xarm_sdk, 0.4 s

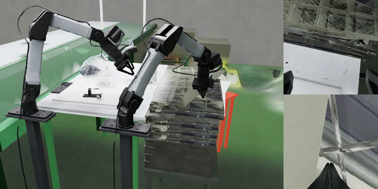R 386 -522 44, 31 -6 -95, -9 -99 3, 2. L 286 -167 182, 20 -68 -71, -96 -29 0, 98. Camera -901 -545 552, 89 25 -37, 27 -96 1
right.set_servo_cartesian([385.8, -521.6, 44.1, 177.9, -18.3, -4.8])
right.set_gripper_position(14)
left.set_servo_cartesian([286.0, -167.0, 181.9, 179.7, -45.0, -73.1])
left.set_gripper_position(846)

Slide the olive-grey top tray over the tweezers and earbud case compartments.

right.set_servo_cartesian([380.7, -497.2, 51.2, 179.8, -18.7, -5.2])
right.set_gripper_position(15)
left.set_servo_cartesian([286.0, -166.8, 181.7, 179.6, -44.9, -73.0])
left.set_gripper_position(849)
